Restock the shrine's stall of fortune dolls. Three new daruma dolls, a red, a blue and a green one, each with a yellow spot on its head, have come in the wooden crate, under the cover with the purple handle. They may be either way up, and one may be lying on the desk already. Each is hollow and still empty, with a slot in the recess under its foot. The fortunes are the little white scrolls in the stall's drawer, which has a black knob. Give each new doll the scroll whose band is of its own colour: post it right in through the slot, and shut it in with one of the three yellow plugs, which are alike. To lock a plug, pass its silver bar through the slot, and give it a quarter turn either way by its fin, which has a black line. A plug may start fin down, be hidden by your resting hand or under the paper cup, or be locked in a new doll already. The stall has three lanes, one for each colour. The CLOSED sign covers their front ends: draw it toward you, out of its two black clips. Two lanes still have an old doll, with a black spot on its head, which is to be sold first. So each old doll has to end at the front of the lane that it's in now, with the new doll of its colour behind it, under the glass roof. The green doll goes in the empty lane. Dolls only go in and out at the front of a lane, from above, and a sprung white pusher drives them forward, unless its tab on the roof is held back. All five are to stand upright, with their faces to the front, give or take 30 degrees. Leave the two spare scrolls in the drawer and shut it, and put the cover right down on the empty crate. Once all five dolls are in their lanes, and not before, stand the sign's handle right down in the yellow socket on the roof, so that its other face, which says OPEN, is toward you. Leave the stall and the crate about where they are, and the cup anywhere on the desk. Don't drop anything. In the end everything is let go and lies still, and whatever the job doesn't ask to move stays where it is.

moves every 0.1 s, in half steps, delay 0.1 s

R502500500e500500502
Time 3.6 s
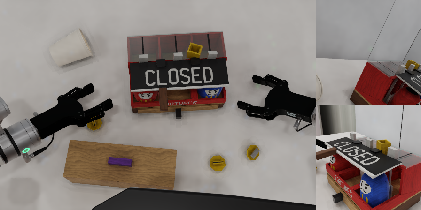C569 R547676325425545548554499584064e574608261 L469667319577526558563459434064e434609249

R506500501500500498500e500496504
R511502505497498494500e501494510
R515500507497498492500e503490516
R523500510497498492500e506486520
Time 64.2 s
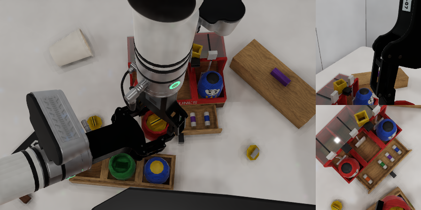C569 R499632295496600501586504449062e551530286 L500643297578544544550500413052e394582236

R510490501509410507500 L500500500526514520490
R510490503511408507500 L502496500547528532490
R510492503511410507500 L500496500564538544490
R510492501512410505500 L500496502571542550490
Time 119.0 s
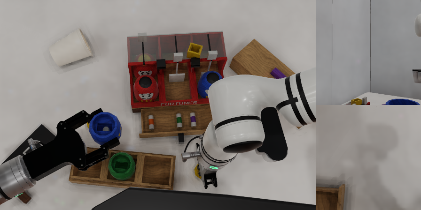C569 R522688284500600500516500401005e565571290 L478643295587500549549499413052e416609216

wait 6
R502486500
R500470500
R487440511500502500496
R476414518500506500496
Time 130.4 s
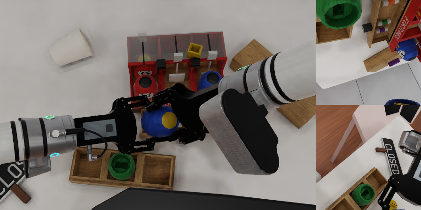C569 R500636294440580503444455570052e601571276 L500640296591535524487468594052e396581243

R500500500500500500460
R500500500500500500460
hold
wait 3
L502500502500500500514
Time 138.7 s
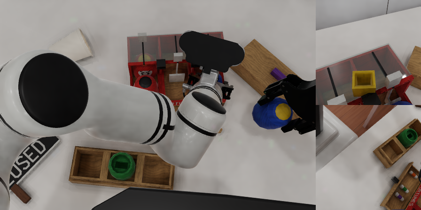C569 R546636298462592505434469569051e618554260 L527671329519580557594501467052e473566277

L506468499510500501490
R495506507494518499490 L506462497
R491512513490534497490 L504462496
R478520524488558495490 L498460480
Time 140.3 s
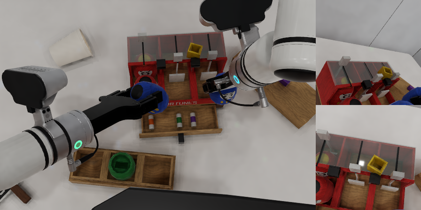C569 R530658321498595531599499510051e584572285 L493645310563553557577448463052e404562264

R483534530500512502490 L502496502
R492524525
R491514515
R495508507
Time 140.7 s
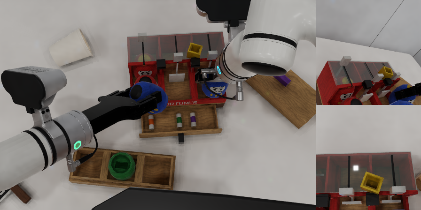C569 R528663327499595531600500505051e579576286 L493645310563553557577448463052e404562264

R496502502
hold
hold
hold
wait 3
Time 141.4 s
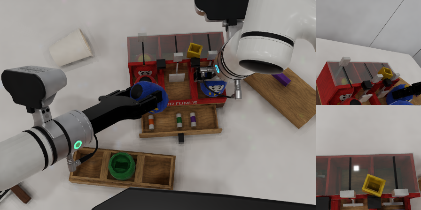C569 R527663327498595531600500505051e578576286 L493644311563553557577448463052e404562264

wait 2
R500504502
R498506504
R498508504
R498510504
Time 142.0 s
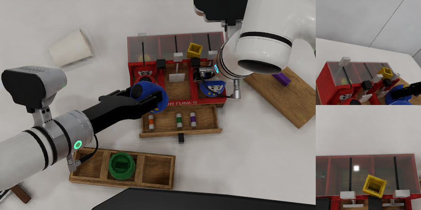C569 R527664327498595531600500505051e578576286 L493644311563553557577448463052e404562264

R499510506
R500506504
R500508502
R500512502
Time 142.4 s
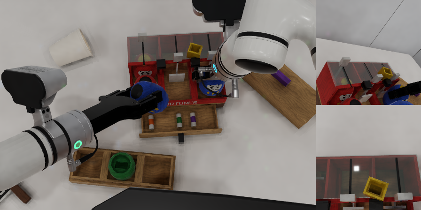C569 R527666328498595531600500505051e577577286 L493644311563553557577448463052e404562264

R500512502
R500508502
R500508502
R500510502
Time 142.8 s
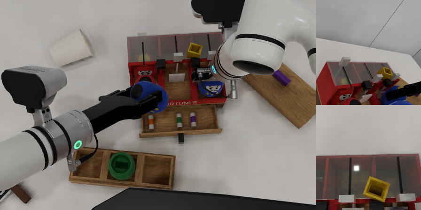C569 R527668329498595531600500505051e577578286 L493644311563553557577448463052e404562264

R500512502
R500508502
R500508502
R500512502
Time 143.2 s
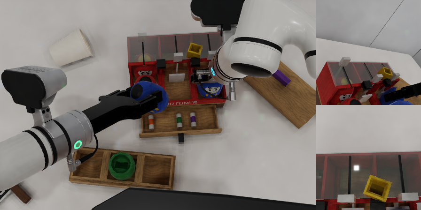C569 R527670329498595531600500505051e576579285 L493644311563553557577448463052e404562264

R502512502
R502510502
R502508502
R500504502
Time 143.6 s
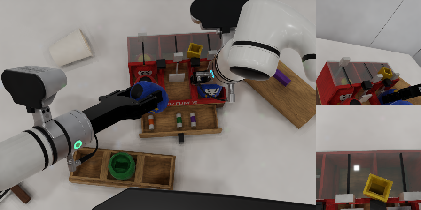C569 R527672329498595531600500505051e576580285 L493644311563553557577448463052e404562264

hold
R500500500
hold
hold
hold
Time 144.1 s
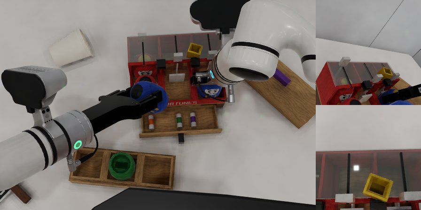C569 R527672329498595531600500505051e576580285 L493644311563553557577448463052e404562264

R500500500500500500514
R500500500500500500508
R500500500500500500506
hold
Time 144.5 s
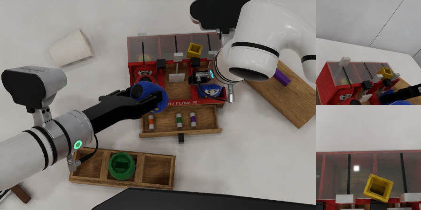C569 R527672329498595531600500505059e576579285 L493644311563553557577448463052e404563264

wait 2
R501488494 L512500499501500494490
R501474490 L524498500503498486490
R503450490 L544502498504496478490
R505434486 L562504496506494473490
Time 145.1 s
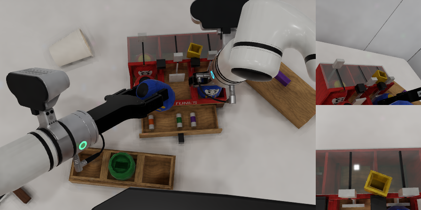C569 R527667326498595530600500505059e580577285 L499643312567545560573442462052e406569264

R547436510501500508500 L574504491503494488490
R587444534499500516500 L576504491500494502490
R616450522500506518500 L580498495496496526490
R608450494500506522500 L580500495494498549490
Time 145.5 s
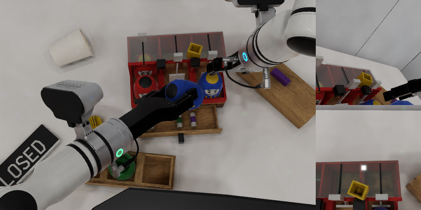C569 R538654329487595530599511507059e595569279 L512644312561546564577447465052e421575269

R592458455498504520500 L581500491492500567490
R580462428498504518500 L573508487493502577490
R545480448497502508500 L547506486495504555490e664420517
R533492471498504502500 L538524480496504543490e632454490
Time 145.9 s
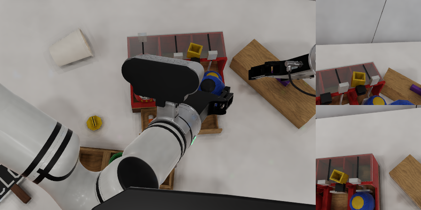C569 R552647318476593529597523505059e614562265 L525644311536570561593482467052e454563281

R513486471501502506500 L528546495496500549490
R512492479 L526566494497500530490
R508498495 L513586489499500510490
L500580504
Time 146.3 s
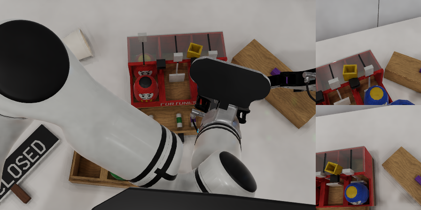C569 R554646315474592529597526505059e618560260 L528657312518577561594504467052e472561278

L504560518
L499530536e500508498
L496512541e498492502
L498500546
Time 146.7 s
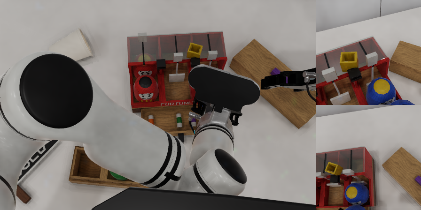C569 R554646315474592529597526505059e618560260 L529666316519578560594503466052e474567276

L495496551
L494496545
L492498543
L493500533
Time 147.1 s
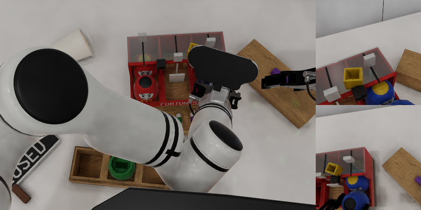C569 R554645315474592529596526505059e618559260 L529665324519578560594503466052e473566277

L494498523
L495498512
L495498511
L495498509
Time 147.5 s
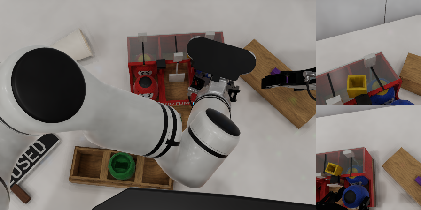C569 R554645315474592529596526505059e618559260 L528665326519578560594503466052e472566277

L495498509
L495498507
L495498507
L495500507
L496500504
hold
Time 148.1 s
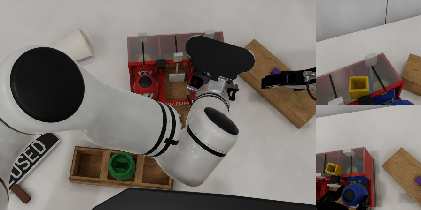C569 R554645315474592529596526505059e618559260 L528665327518578560594504467052e472566277

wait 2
L500502504
L499506508
L498512504
L500516500
